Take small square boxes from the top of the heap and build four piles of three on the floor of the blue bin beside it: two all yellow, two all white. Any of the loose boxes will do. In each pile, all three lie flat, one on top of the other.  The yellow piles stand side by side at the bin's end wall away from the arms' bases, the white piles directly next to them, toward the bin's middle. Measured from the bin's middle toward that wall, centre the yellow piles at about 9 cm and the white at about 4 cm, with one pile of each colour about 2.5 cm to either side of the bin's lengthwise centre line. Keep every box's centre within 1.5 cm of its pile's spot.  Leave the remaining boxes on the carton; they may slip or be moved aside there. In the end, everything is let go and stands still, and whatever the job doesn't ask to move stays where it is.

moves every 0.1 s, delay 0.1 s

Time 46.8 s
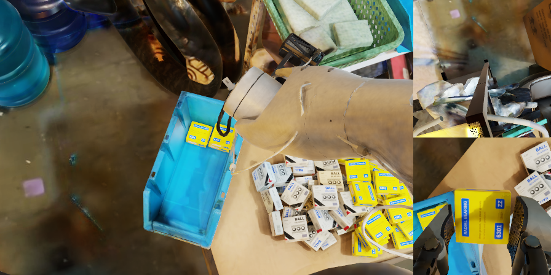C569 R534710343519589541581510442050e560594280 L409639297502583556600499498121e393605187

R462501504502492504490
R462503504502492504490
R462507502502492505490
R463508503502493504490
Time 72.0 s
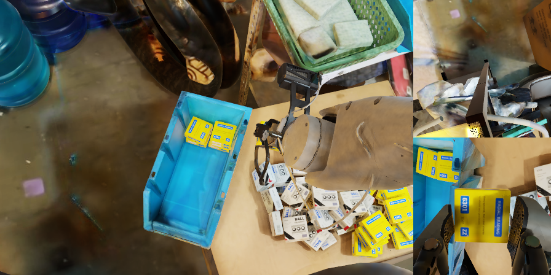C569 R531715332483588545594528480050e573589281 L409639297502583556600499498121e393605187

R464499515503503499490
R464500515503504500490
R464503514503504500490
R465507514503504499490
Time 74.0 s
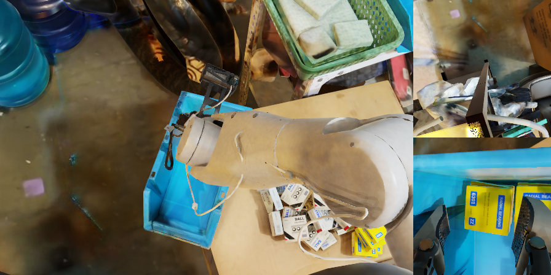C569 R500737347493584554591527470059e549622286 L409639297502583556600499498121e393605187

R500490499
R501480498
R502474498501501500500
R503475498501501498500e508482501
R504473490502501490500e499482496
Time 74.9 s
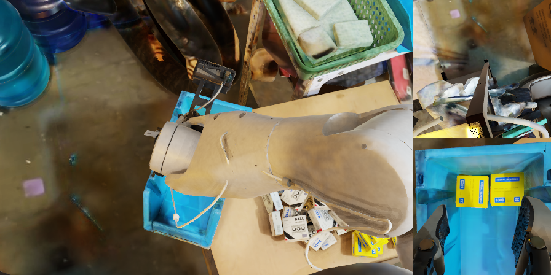C569 R505718339516581557594505467059e546610282 L409639297502583556600499498121e393605187

R496493495e499499499
Re504502503
hold
hold
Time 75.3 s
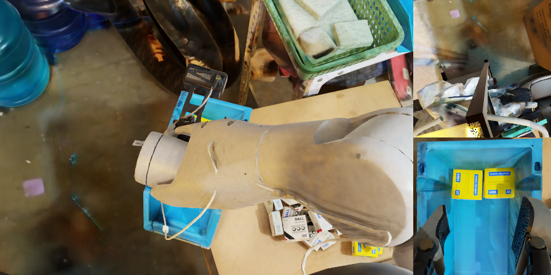C569 R504715337519579558595501468059e544607280 L409639297502583556600499498121e393605187

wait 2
R506501502e503499501
R521501508500498498500e511493504
R541500515500496497500e522486507
R560500515498494497500e534479508
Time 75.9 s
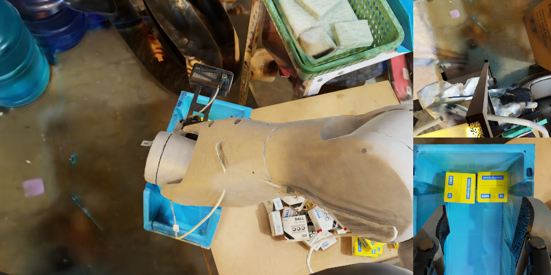C569 R509715338519579559596499471059e548606281 L409639297502583556600499498121e393605187

R574503506495493497500e543474507
R581507491491493498500e549473505
R580511472486492500500e552474501
R572513455483492501500e552476497
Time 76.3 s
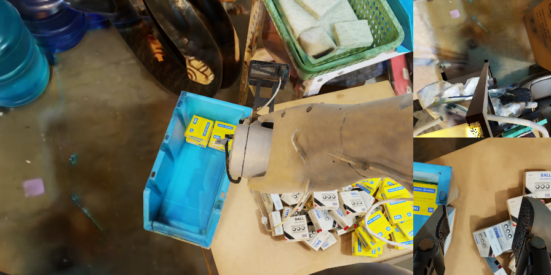C569 R537718337513584553599495484059e564597283 L409639297502583556600499498121e393605187

R559513443481493503500e549480494
R542511439482494505500e543485493
R528506447486495505500e534489493
R515502465491497503500e521494495
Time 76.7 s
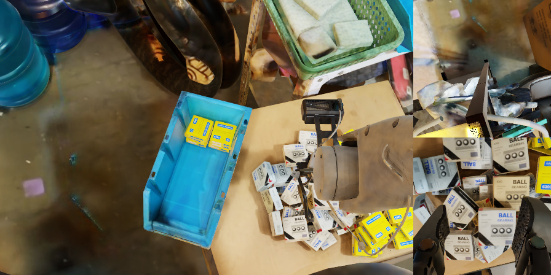C569 R558724315504595531600497498059e581590281 L409639297502583556600499498121e393605187

R505500486496500501500e509497497
hold
hold
hold
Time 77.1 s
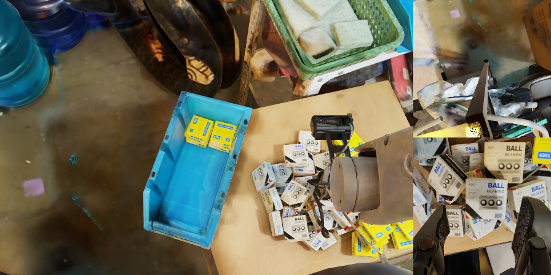C569 R560724308502597525600498499059e585589281 L409639297502583556600499498121e393605187

hold
R500513500
R500527499501500501500
R501526496
R501518495
R500512499
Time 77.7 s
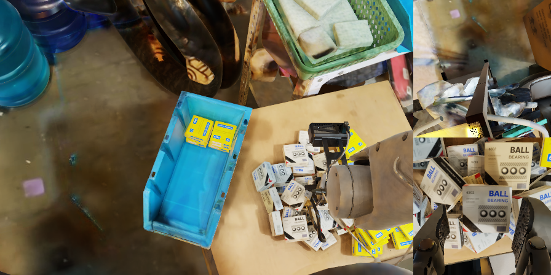C569 R560732308501596526600499499059e584595284 L409639297502583556600499498121e393605187

R500510499
R500508499
R500506499
R499503500500500500460
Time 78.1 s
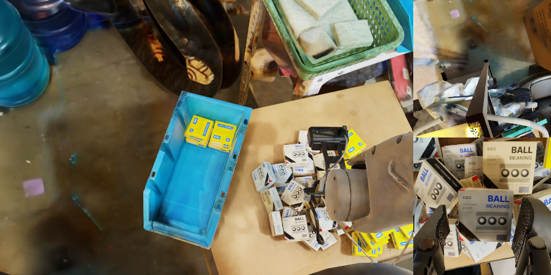C569 R561735307501597526600499499059e584598286 L409639297502583556600499498121e393605187

R499501501500500500460
R499501500500500500460
R499501500500500500460
R499501500500500500460
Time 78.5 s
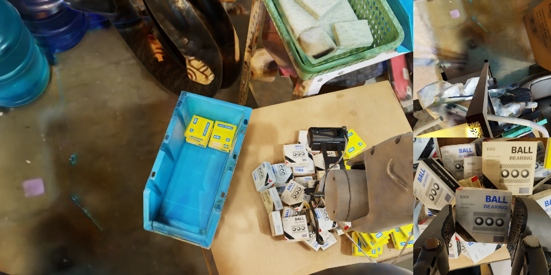C569 R561736307501597526600499498049e584598286 L409639297502583556600499498121e393605187

R499493500
R499485501
R490466506
R482452511
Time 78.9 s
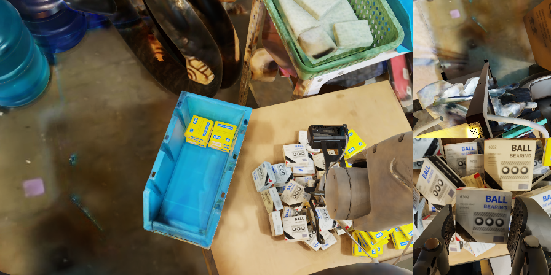C569 R560732307502597525600499498049e584595284 L409639297502583556600499498121e393605187

R485466511
R494487506
hold
hold
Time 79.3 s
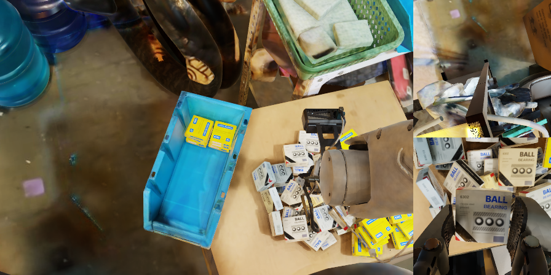C569 R556721310501597526600499498049e584587280 L409639297502583556600499498121e393605187

hold
R494499503501501500490
R487499506502501499490
R476497513504502498490
R469496515505504497490
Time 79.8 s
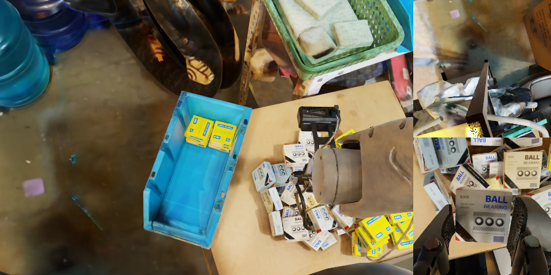C569 R554721311502596527600499497049e583587280 L409639297502583556600499498121e393605187

R465496517506504497490
R465496516506504497490
R466495516507504497490
R466495516507504497490
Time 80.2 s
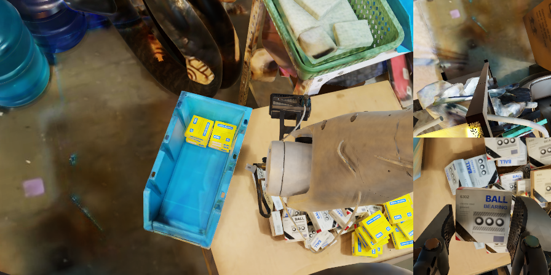C569 R540719319510593535599494488049e571591281 L409639297502583556600499498121e393605187

R466495516507505496490
R465495516508505496490
R464496516508504496490
R465498515507504497490
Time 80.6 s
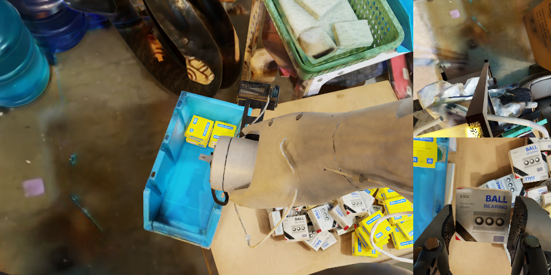C569 R529716325518589542597490480049e559594281 L409639297502583556600499498121e393605187

R465498516507505497490
R468498515506504497490
R477500509504502498490
R482502507
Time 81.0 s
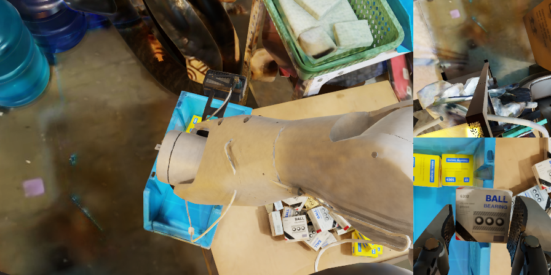C569 R515715331526583549595487471049e546602278 L409639297502583556600499498121e393605187

R484503508502501499490
R485503508
R488503506502501499490
R490502505
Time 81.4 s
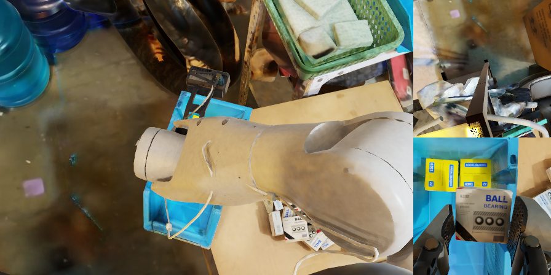C569 R509716334528582551594487469049e541607278 L409639297502583556600499498121e393605187

R492502504e498511503
R493502504e500510503
R493502504501501500490
R494501504
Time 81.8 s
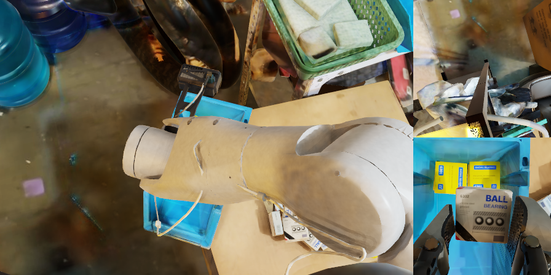C569 R506716336529581551594487468049e540610278 L409639297502583556600499498121e393605187

R494501503
R496501503
R498501502
hold
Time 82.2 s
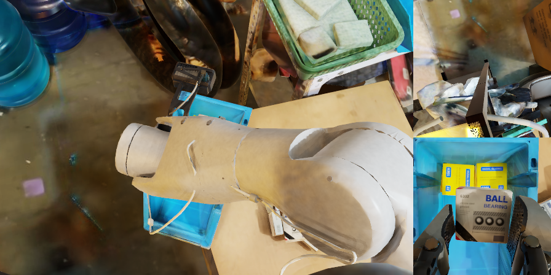C569 R504716336529581551594487468049e539612278 L409639297502583556600499498121e393605187

hold
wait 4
R501513493498500499490
R501526485495500497490
R500526485495500497490
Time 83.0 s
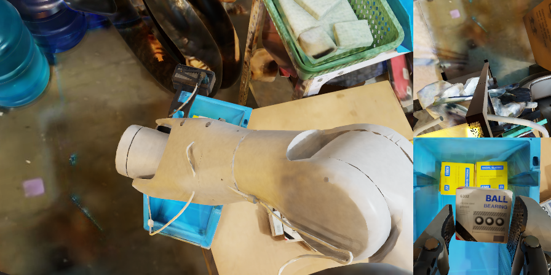C569 R504720335530581550594485468049e538615278 L409639297502583556600499498121e393605187

R499528491495499498490
R500533496495499498490
R501538495494500498490
R500538496496500499490
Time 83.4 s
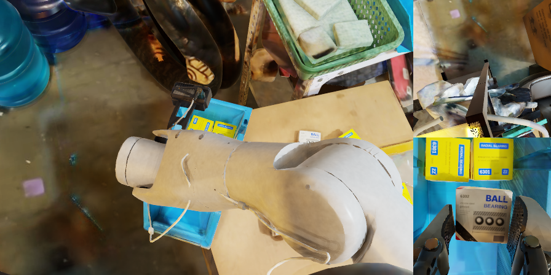C569 R504732332532583544593479471049e536625278 L409639297502583556600499498121e393605187

R500538498
R500530499
R500522499
R500513501
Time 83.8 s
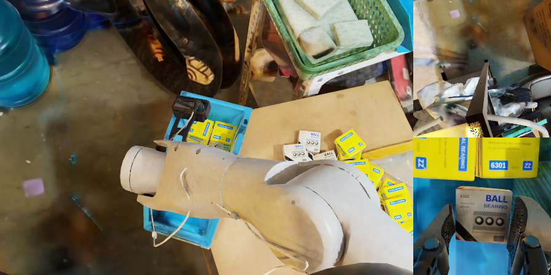C569 R504745332533584543593478471049e535637276 L409639297502583556600499498121e393605187

R501509500
R500504499499500500514
R500502499499500500511
R500500500500500500508
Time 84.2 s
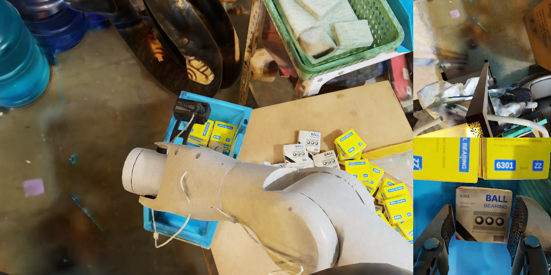C569 R504747332533585542593478471054e535641275 L409639297502583556600499498121e393605187

hold
hold
hold
R502500502498501499494
R505500504496503497494
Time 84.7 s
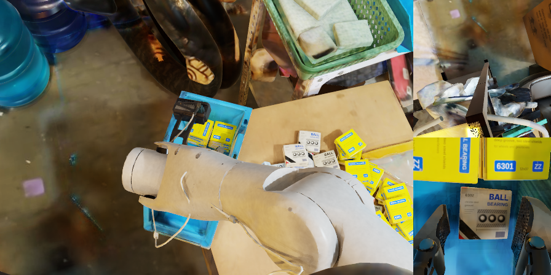C569 R504748332533585541593477471058e534641275 L409639297502583556600499498121e393605187

R505498505497503497485
R503497504499501497487
R503499500498501498484
R503499500499501498490
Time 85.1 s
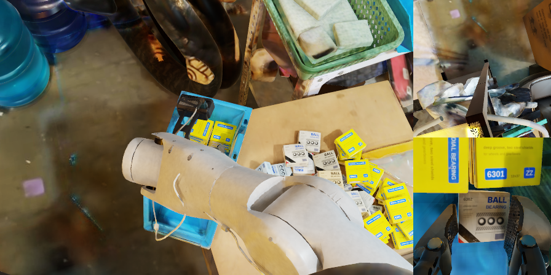C569 R506748332536586536592474469041e531642272 L409639297502583556600499498121e393605187

R501499500500501498495
hold
R499489499
R497479499
